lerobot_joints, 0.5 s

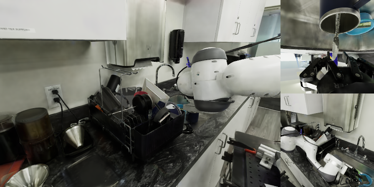R joints 25 95 -71 -114 -41 195 138, 476 -506 21, 13 -88 -46, 99 15 0, 45. Camera 251 562 442, 55 -77 -34, -82 -58 -1
{"j1.pos": 25.0, "j2.pos": 95.1, "j3.pos": -71.1, "j4.pos": -113.8, "j5.pos": -41.5, "j6.pos": 194.6, "j7.pos": 138.4, "grip.pos": 51}

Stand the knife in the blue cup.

{"j1.pos": 32.2, "j2.pos": 89.5, "j3.pos": -72.0, "j4.pos": -122.3, "j5.pos": -44.3, "j6.pos": 194.2, "j7.pos": 138.0, "grip.pos": 50}
